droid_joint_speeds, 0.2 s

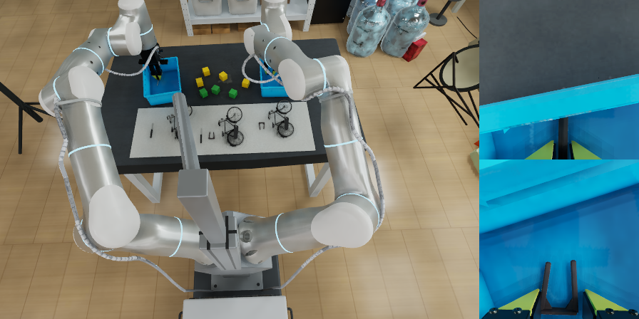R joints 30 -77 -41 56 -3 20 37, 813 -204 16, 0 0 -100, -35 -94 0, 26. L joints -1 -64 22 43 27 16 3, 811 356 16, 0 0 -100, -6 -100 0, 6. Camera -174 -47 1000, 45 1 -89, -3 -100 -2

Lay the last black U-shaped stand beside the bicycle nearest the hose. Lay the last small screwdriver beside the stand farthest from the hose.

[0.00, 0.01, 0.00, -0.01, 0.01, -0.01, -0.01, 1.00, 0.00, 0.00, 0.00, 0.00, 0.00, 0.00, 0.00, 1.00]
